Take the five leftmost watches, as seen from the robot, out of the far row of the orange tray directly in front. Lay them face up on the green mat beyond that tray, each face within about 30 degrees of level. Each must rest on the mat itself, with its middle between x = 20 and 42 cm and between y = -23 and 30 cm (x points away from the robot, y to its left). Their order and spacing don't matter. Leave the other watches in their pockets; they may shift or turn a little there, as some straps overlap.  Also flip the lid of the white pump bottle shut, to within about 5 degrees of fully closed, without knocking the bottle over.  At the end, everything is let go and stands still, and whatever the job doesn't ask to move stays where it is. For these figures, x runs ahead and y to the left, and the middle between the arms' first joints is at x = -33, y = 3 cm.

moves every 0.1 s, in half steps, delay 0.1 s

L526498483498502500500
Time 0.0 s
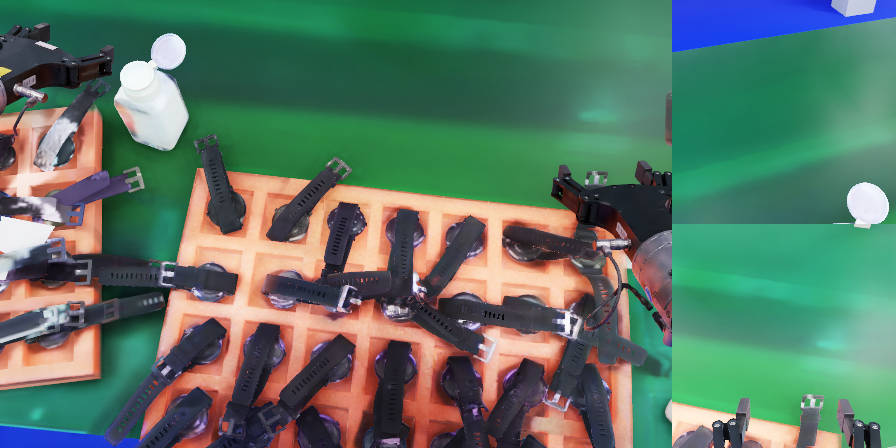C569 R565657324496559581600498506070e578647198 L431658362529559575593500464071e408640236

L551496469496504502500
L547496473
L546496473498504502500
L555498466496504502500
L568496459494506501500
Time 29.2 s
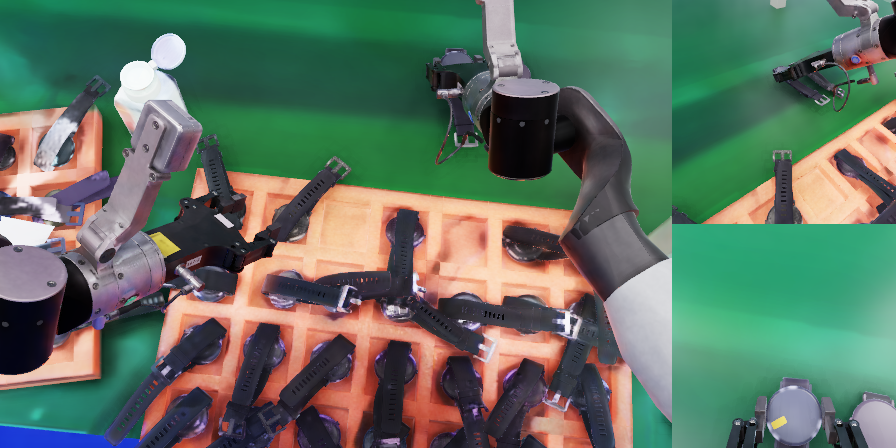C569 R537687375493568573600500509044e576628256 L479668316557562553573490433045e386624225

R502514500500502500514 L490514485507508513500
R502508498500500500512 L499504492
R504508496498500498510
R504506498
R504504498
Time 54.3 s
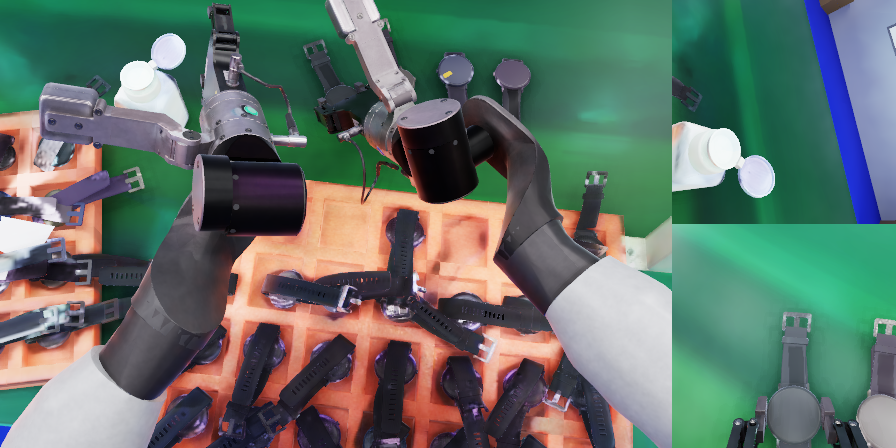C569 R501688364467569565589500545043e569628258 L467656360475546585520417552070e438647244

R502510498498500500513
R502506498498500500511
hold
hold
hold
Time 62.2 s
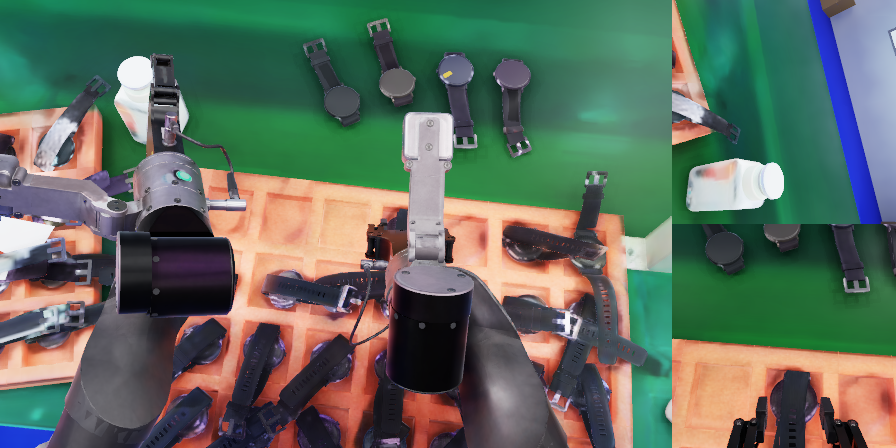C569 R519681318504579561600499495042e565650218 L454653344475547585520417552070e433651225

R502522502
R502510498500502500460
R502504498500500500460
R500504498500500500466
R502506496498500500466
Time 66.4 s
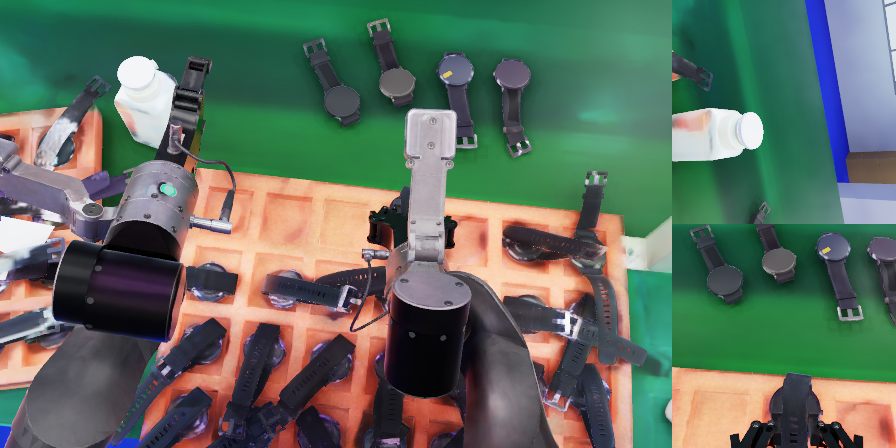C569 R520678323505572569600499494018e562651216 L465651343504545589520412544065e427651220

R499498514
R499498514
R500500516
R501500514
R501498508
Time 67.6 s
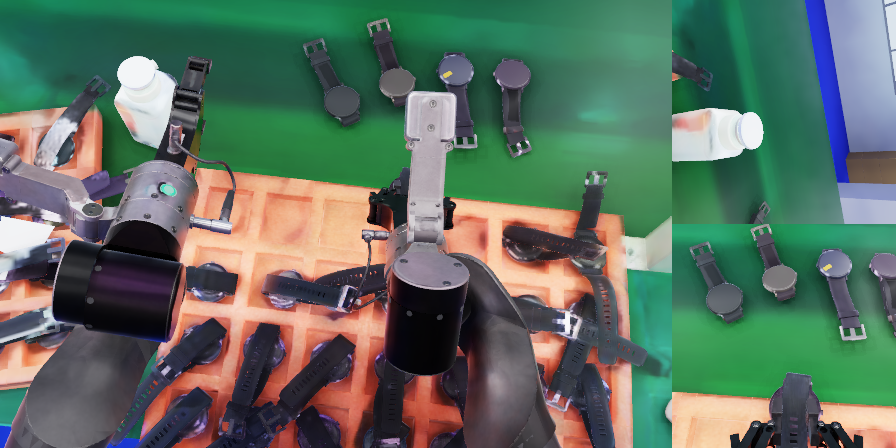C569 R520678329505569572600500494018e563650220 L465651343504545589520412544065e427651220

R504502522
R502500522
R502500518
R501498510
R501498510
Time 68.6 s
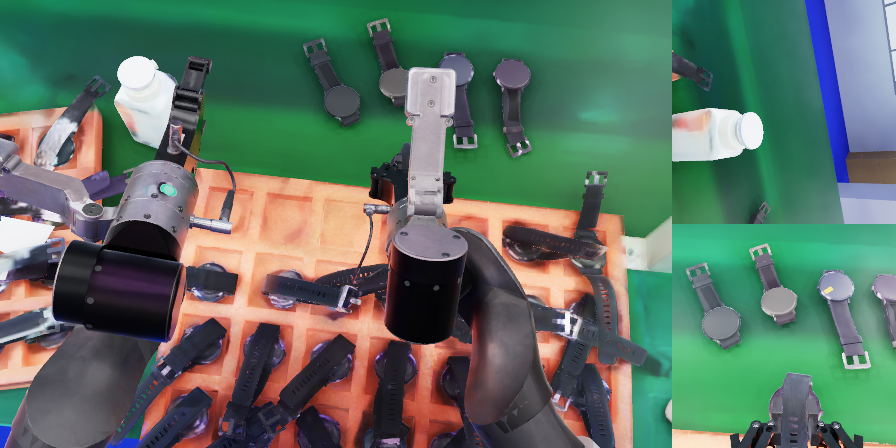C569 R520679337505567574600500494018e563649225 L465651343504545589520412544065e427650220

hold
hold
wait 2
R500478500500500502490 L506498499500504498500
R500454500501502506490 L514496499501510494500
R495446509502504522490 L518492498503514492500
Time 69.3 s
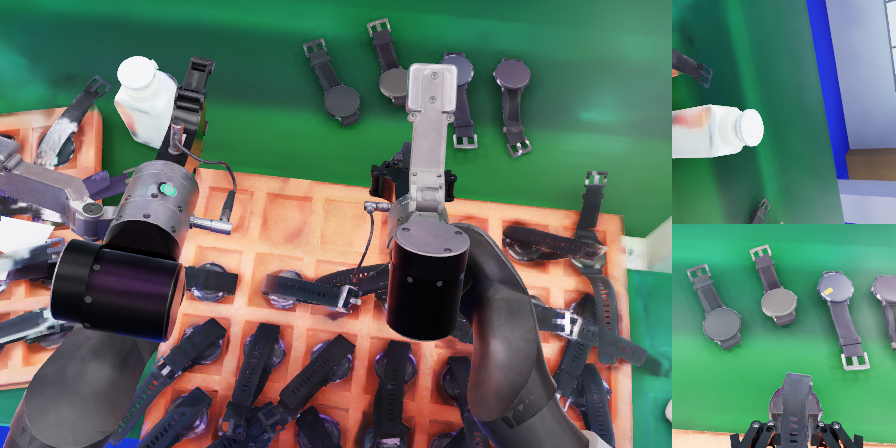C569 R520676337505568573600500493018e564648226 L467651343507545589520412543064e426650220

R491456511502506536490 L519494494503516492500
R495468509500508540490 L519494494503518492500
R495472507500506540490 L519496494501518492500
R495474509500506540490e507502491 L518496496501516492500
R495476509500508540490e509500493 L520494496503516492500
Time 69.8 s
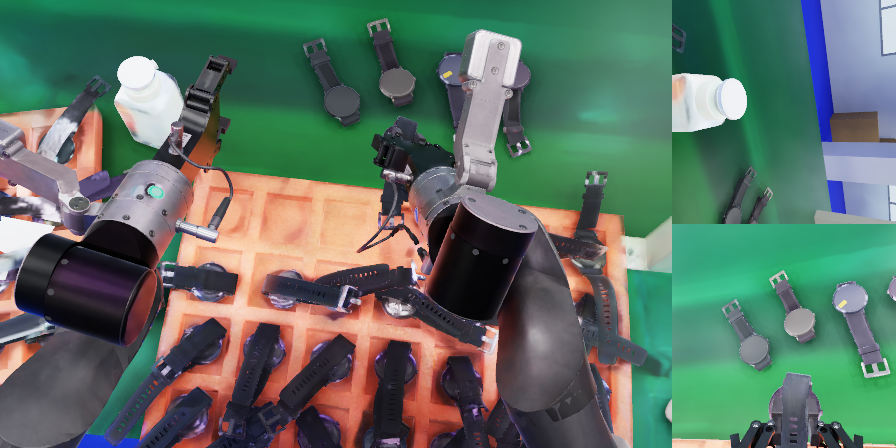C569 R518667339487566574594531489018e562649224 L472649342524542588519409538064e423650218

R499476510500508538490 L520496496503516492500
R497478508500506538490 L520500496501516492500
R497478508500506540490 L520498496501516492500
R495478507500508540490 L520496496503516492500
R497478508500508540490e507502489 L520496496503518492500
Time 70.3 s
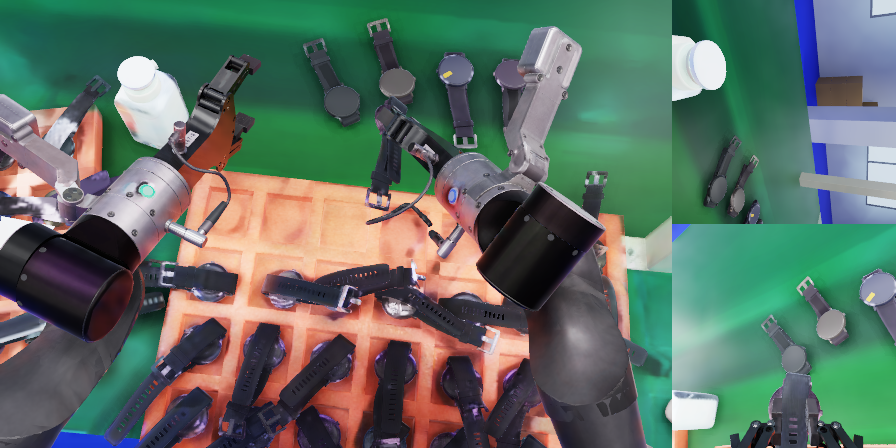C569 R516661341468558575576562484018e563650221 L479647341541536584516407533064e420649218

R493478507500506540490e513500493 L520500496501518492500
R501482508500508536490 L518498498501516492500
R499482508498508538490 L520494498503516492500
R495482509498506538490 L520494498503516492500
R497480508498506538490e507500491 L520494498503516492500
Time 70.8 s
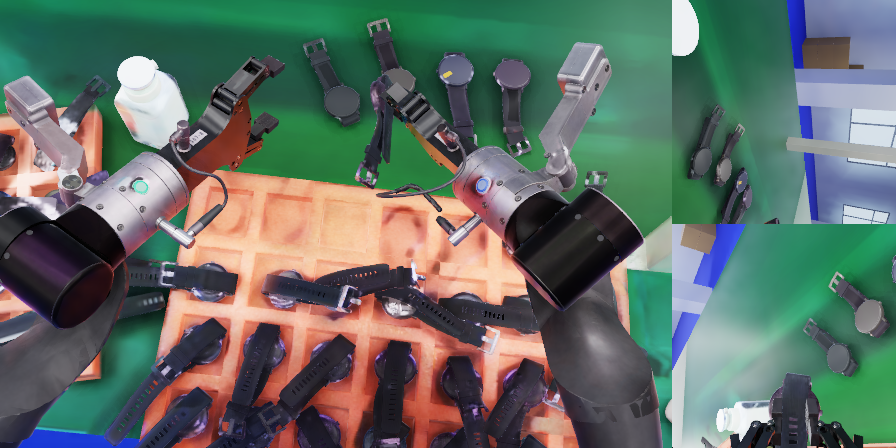C569 R514654343454544577548585480018e562650219 L485646340557530576513405528064e417648219

R497480508498508540490e513500491 L522494500503518492500
R499484508500508536490 L522494500501518492500
R498494504500504522490 L510498501502508496500
R498494502500504520490 L508498501502508496500
R496488504498504524490e512500497 L514498497501510494500
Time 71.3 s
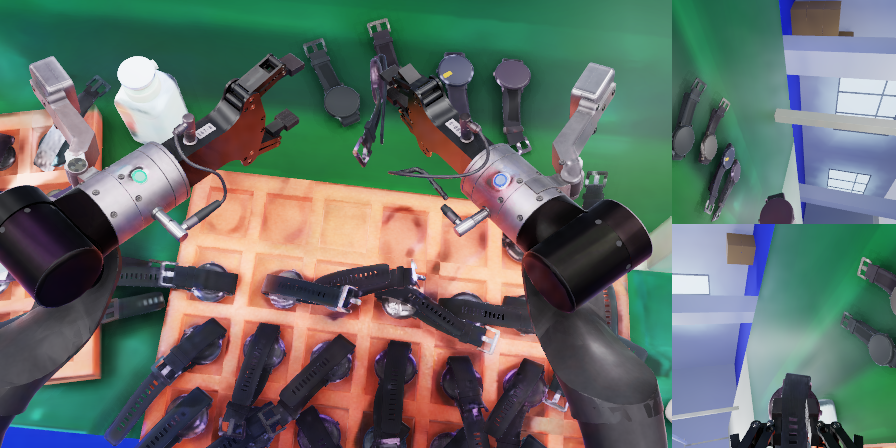C569 R513649345447529579520596478018e561651217 L490645339569525568510404525064e416647223

R496490504499504526490e518498498 L512496499502510496500
R498492504500502522490 L512498499502510496500
R496490504500502522490 L510498499502508496500
R496490504498504522490 L510498499502506496500e511504505
R496492502498504518490e512498499 L508498499e512504503
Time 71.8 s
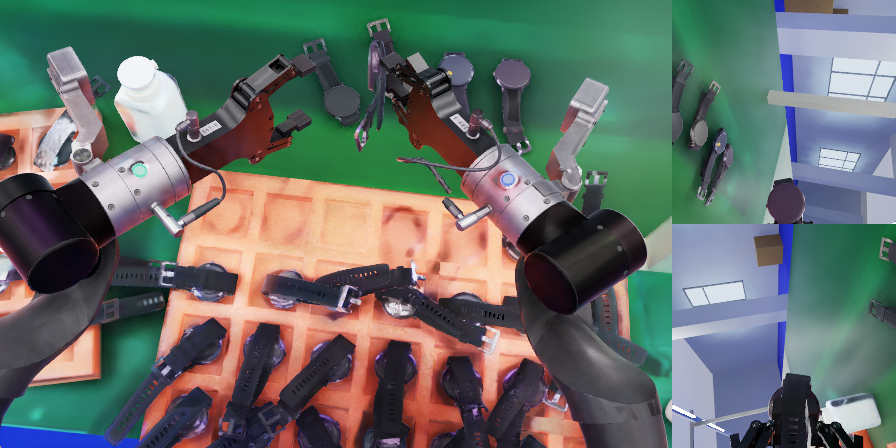C569 R512646347444518581499597478018e562651216 L492644339575521563508403523064e416647225

R500498502499502508490e520498500 L504498500
R500504500
hold
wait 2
L519506512
L537510526
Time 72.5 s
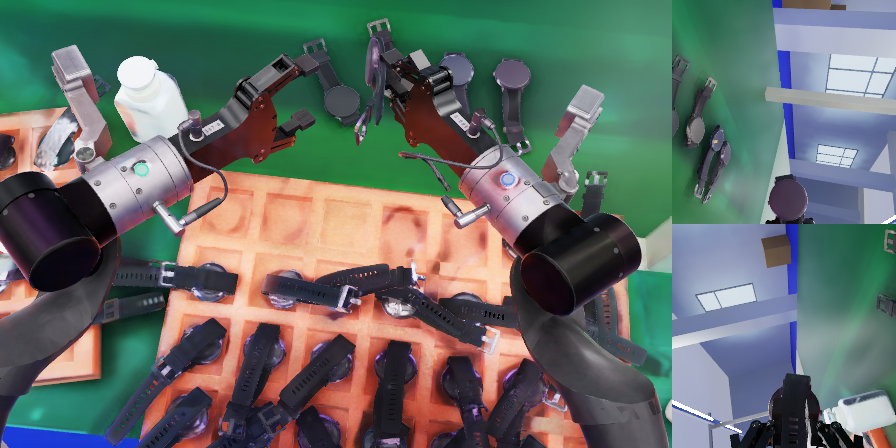C569 R512645347444515582493597477018e564650216 L494644339575520562507403522064e418647226

L550508535
Re520496502 L552508537
Re524496502 L548508535
L543508532
L537508530
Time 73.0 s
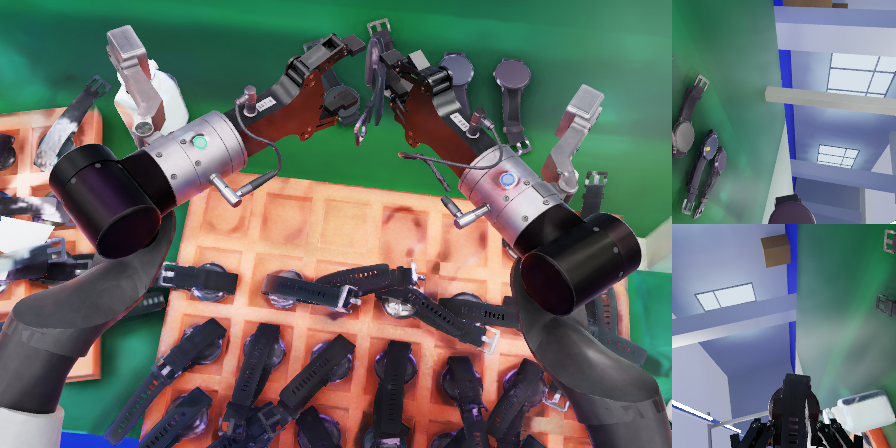C569 R512646347444515581493597477018e566650217 L505647347576520562508403522064e425648234

L535508527
L520502516500502500460
L509500505500502500460
L500500502500500500460
L500502500498500500460
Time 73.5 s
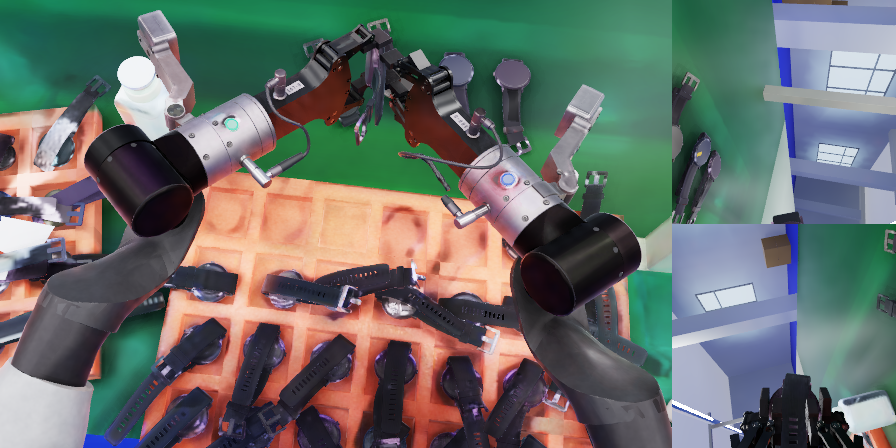C569 R512645347444515582493597477018e566650217 L510648351576520562508403522045e429648239

L500502500498500500460
L500500502500500500460
R502498498500500500514
R502498496500500500513
R512490479500500500510e522498482 L479516506501500506490
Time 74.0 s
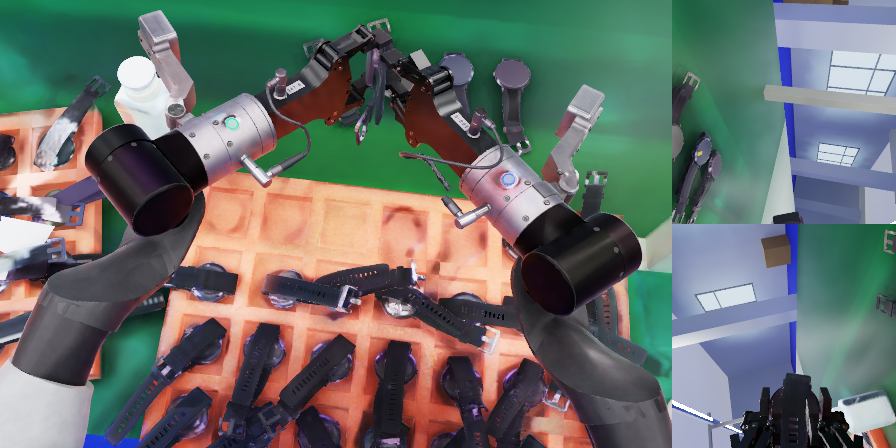C569 R512645347444515582493597477023e567650216 L510648352576520562508403522045e429647239

R524486463e529498467 L459528510503500512490
R532480457 L452538519505502526490
R534480454 L460534522508504535490
R534480454500500500529 L468528523510504539490
R532482457500500500529 L470528523510504539490
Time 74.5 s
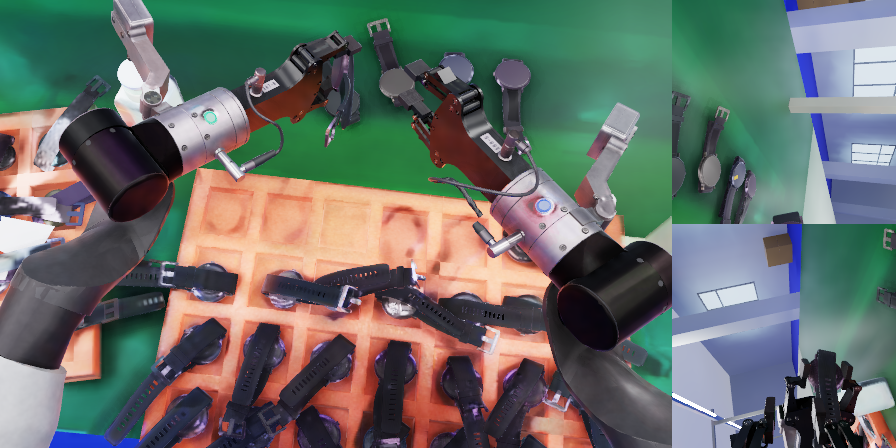C569 R518640338444514581492597478034e572649209 L501656355572533562527406518045e424645242

R519492474500502498520 L472526523508504537490
R507500489500502498505 L472526523508504537490
L474526523510504539490
L474526523508504539490
L476526523508504539490
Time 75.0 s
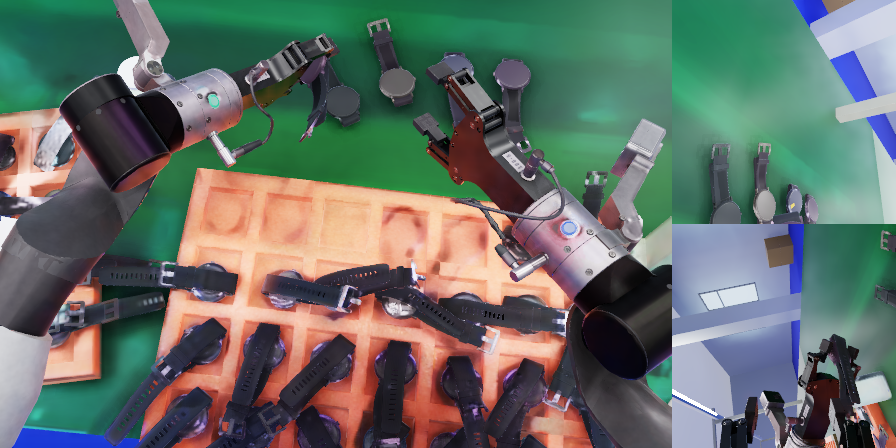C569 R521638334444514582493597478058e574649204 L494663361558551563559420510045e420641249

L474524523510504539490e504488524
L474526521508504539490e506488523
L478526520508504537490
L480524522508506537490
L476526523508504539490
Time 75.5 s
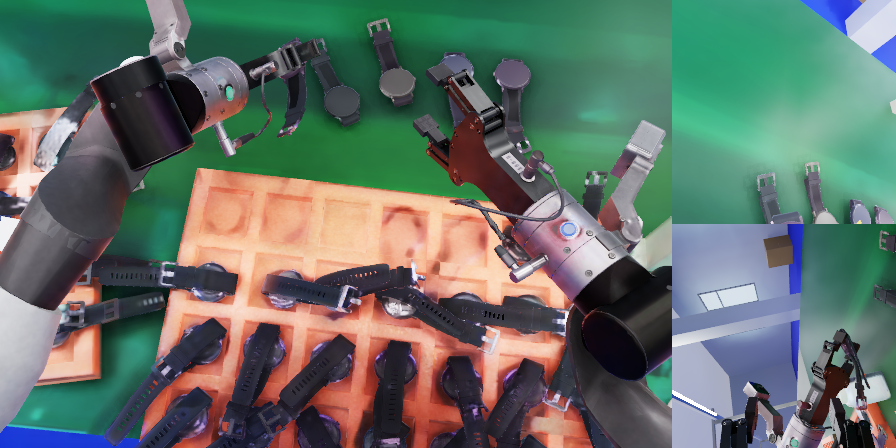C569 R521638334444515582493597478058e574649204 L487670367540564566584445503045e421637255

L472526523508504539490
L476528523508504537490
L478528522508504537490
L480528522508504539490
L478530522508504539490
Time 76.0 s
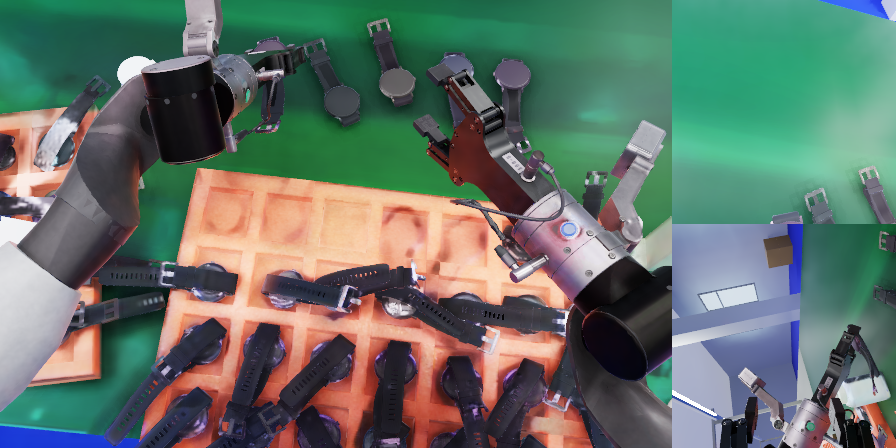C569 R521638334444515582493597478058e574649204 L480678373517569570598478497045e422633261

L480532520508504537490
L487540511504502522490
L498548504501502508490
L500540500
L502528498
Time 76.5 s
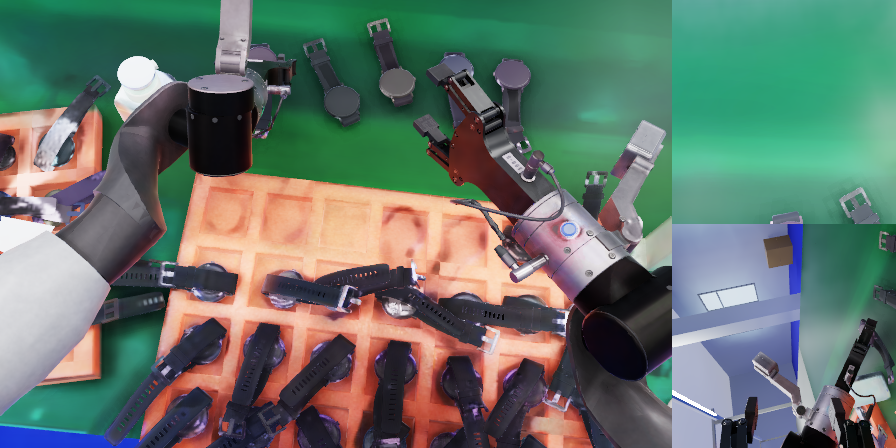C569 R521638334444515582493597478058e574649204 L476687376505568573600499494045e426632265

L502512500500500500514
L502506498498500500512
L502502498500500500510
hold
hold
